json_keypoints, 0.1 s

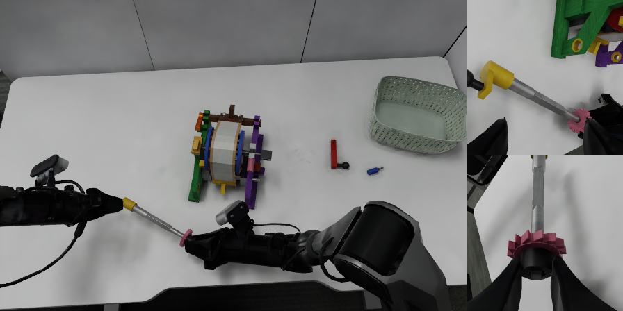R 200 101 58, 20 92 -35, 59 -40 -71, 19. L 255 256 153, 23 -62 -75, -4 -78 63, 50. Camera 14 11 861, 43 0 -90, -4 -100 -2
{"right": {"points": [176.1, -8.9, 100.2, 188.2, 108.8, 72.3, 211.3, 93.3, 44.5]}, "left": {"points": [227.5, 330.0, 243.4, 253.8, 229.0, 174.7, 256.3, 283.2, 131.2]}}

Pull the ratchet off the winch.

{"right": {"points": [176.0, -8.9, 100.2, 193.8, 105.0, 65.4, 205.6, 97.1, 51.3]}, "left": {"points": [222.0, 341.2, 229.4, 271.6, 243.1, 169.8, 253.5, 288.9, 120.4]}}
